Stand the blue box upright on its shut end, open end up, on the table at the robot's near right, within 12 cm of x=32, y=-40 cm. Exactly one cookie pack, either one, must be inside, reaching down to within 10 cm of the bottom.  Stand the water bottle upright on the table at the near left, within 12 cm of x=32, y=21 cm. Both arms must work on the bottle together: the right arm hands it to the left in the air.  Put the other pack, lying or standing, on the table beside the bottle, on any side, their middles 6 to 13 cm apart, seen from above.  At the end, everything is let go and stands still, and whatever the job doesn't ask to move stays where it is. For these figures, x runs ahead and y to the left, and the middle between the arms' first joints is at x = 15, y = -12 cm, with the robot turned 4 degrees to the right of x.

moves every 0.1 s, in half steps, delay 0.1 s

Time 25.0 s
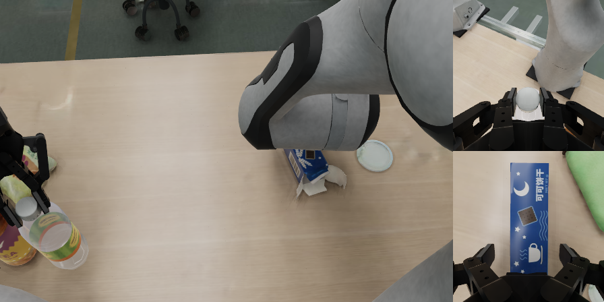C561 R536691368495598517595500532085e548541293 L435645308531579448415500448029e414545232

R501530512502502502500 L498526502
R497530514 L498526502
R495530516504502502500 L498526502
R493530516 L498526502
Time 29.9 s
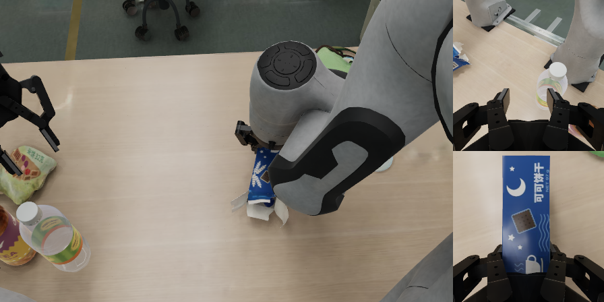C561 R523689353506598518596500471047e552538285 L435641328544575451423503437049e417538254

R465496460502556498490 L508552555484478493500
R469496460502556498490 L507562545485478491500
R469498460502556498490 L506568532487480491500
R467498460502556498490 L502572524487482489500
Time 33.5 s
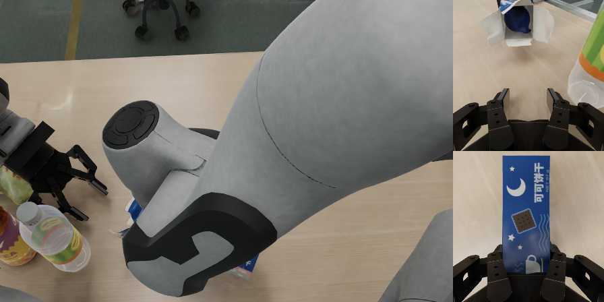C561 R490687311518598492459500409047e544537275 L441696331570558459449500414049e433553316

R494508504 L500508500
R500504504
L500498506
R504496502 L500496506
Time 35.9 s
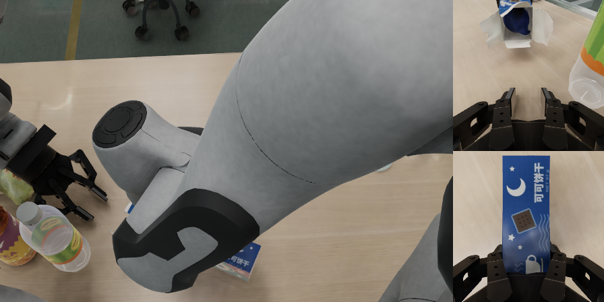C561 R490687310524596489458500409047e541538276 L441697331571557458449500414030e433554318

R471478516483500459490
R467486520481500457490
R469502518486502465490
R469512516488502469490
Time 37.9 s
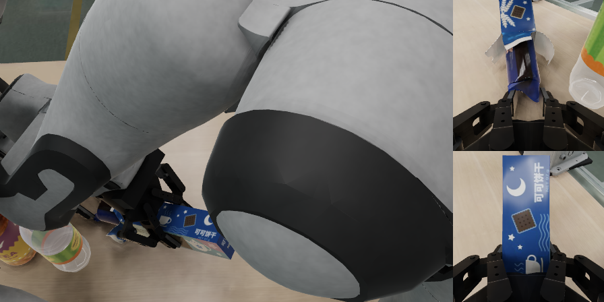C561 R484680313560575473459500409047e519548287 L441697331571557459449500414030e433554317

R502494500
R502494500
R502494500
R502494498
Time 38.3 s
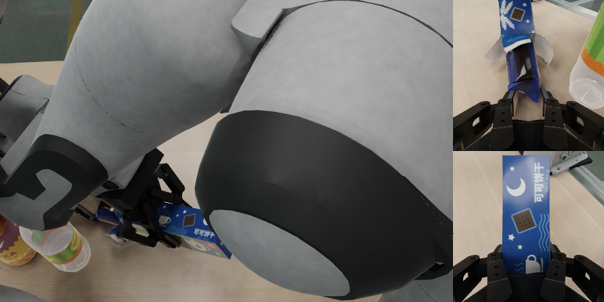C561 R484680314561575473459500409047e519548287 L441697331571557458449500414030e433554317

R502494498
R502494498
R502496498
R502496498
R504496498
R504498496
R504500496
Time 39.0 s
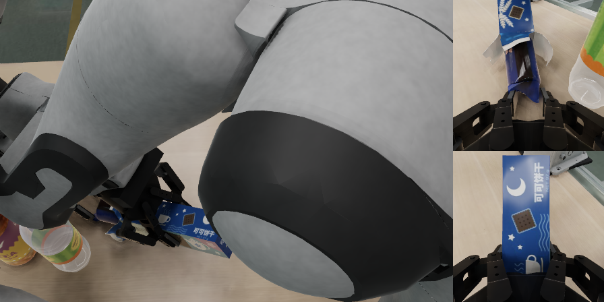C561 R483680314560575473459500409047e519548287 L441697331571557458449500414030e433554317

R504502496
R504502496
R504502498
hold
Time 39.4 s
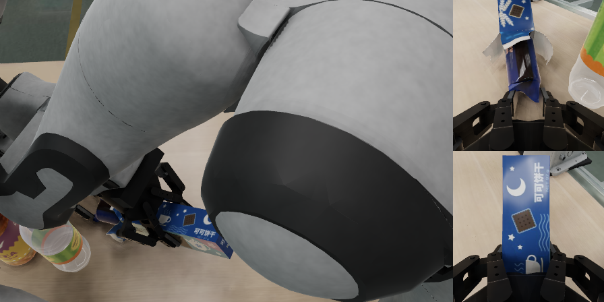C561 R484679313560575473458500409047e519548287 L441697331571557458449500414030e433554317

hold
hold
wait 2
R502514500505500510490
R508524497509500521490
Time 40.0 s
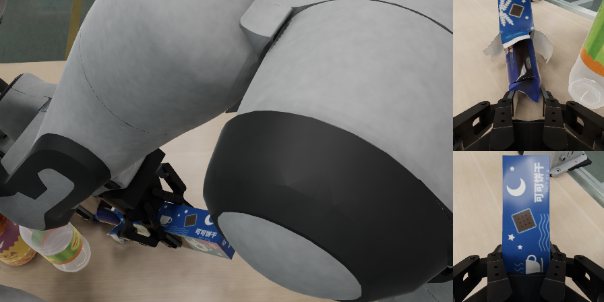C561 R484680313560575473458500409047e521547286 L441697331571557458449500414030e433554317

R519536491514500533490
R529542488519500541490
R552532477518500537490
R574520467514500531490
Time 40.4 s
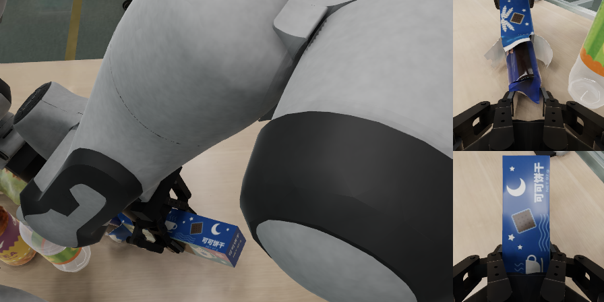C561 R486687312545587480458500409047e527544283 L441697331571557458449500414030e433554317

R590508466510500525490
R596502468509498521490
R576486509509490523490
R551472547510482527490
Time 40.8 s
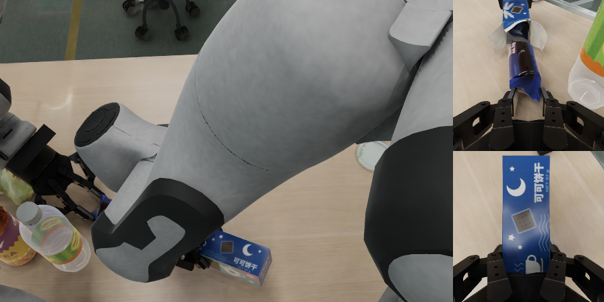C561 R497689307536592482457499410047e537539279 L441697331571557458449500414030e433554317

R527460582512476529490 L492480505
R514456599512474529490 L483460511
R509456603512472527490 L477438521
R509458603510472527490 L472424530
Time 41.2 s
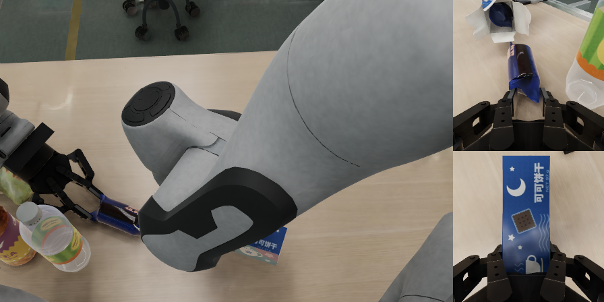C561 R501684318521597490467498406047e549537274 L440694331570557457448499415030e432551314

R514460599510472529490 L473416540
R520460599512472531490 L475416546
R532462592512472537490 L475418550
R541462585509474543490 L475420550
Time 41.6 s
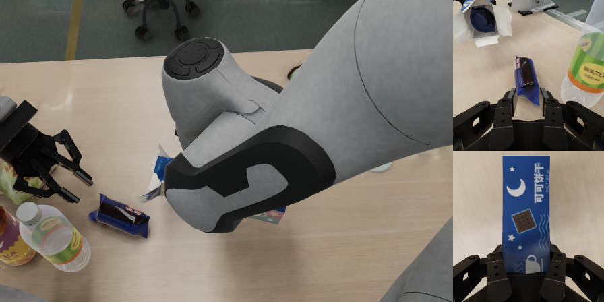C561 R502679333506600497480498402047e557536273 L437681336571557458449500414030e429546306

R550464569507476547490 L475426548
R554466558507478551490 L475430546
R553466548507480551490 L480454535
R549466541507480553490 L484474525
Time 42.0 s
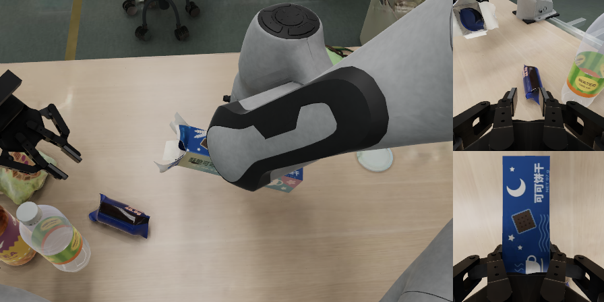C561 R510675343484599499490497401047e566537271 L435672341571557459449501414030e427543300

R546468533504480554490 L489492515
R544468527504482556490 L491500509
R545470515504484556490 L491502509
R546470503502484558490 L491502509
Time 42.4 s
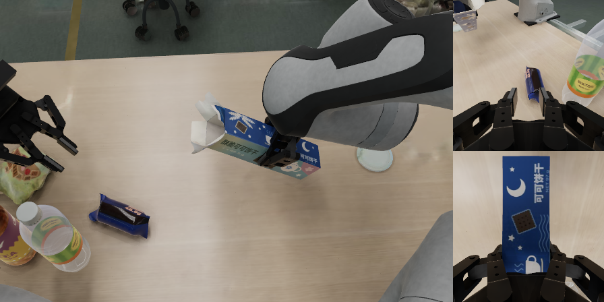C561 R519673347459591498499497400047e582540270 L434669342571557459449501414030e427542299

R547470489502486560490 L491502509
R549470483502488560490 L493504508
R554472473502490560490 L494506506
R562474468500492560490 L496508504
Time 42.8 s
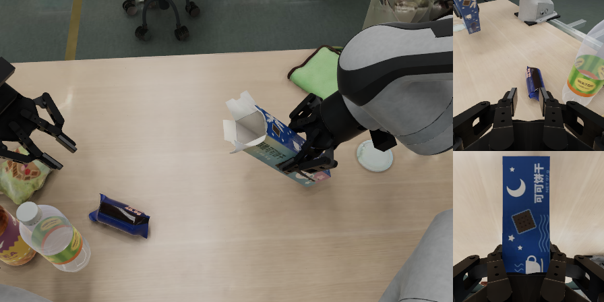C561 R528672342432573492508496400047e599548265 L434668343571558459449501414030e427543299

R572476465500494558490 L496510502
R583480463500496556490 L498510500
R589484462503496552490 L498508500
R591488462503496548490 L500504500
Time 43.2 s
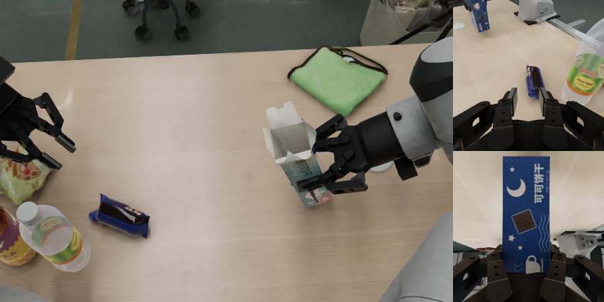C561 R535671333413548488511496401047e610556258 L433670343570557458449500414030e427543300

R576490479504498534490e535538480
R571496485502498528490e535538488
R565502486503494522490 L504498502
R565506486501492520490 L504498500
